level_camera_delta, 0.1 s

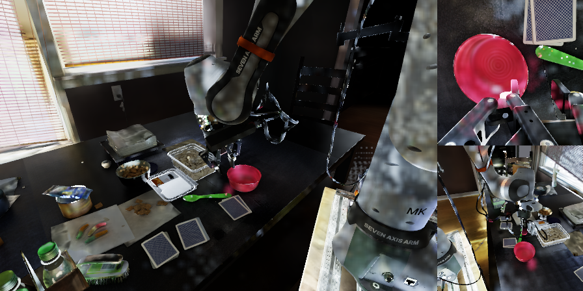R 25 393 602, 24 97 10, -87 25 -42, 42. Camera 493, 0 46 89, 100 0 0

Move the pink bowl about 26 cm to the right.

R498499509502502500501
